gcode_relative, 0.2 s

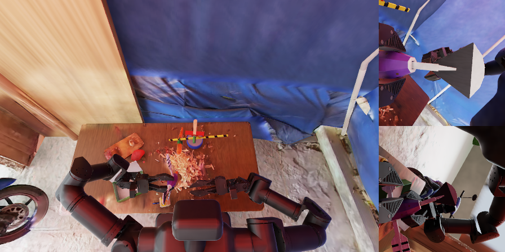R 218 5 234, -10 99 -14, 89 15 43, 21. L 252 109 226, 2 -100 -9, -72 5 -69, 44. Camera 64 8 1268, 45 1 -90, -1 -100 -1

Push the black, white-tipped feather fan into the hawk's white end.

T1 G91 G1 X-0.1 Y1.6 Z6.7 A-1.4 B-0.7 C0.9 S61.1
T2 G91 G1 X0.9 Y18.1 Z8.8 A0.5 B-6.2 C-4.5 S0.0
